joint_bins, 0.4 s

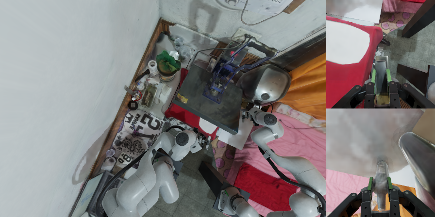R joints 154 -46 -132 -100 -61 124 -61, 661 -176 53, 15 -22 -97, 91 41 5, 34. L joints -42 -49 45 -168 12 136 66, 328 208 198, 8 -41 -91, -98 -20 0, 24. Camera 377 489 1319, 3 2 -100, 41 -91 0

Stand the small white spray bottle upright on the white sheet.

119 119 141 129 115 120 133 0 128 128 128 128 128 128 128 1
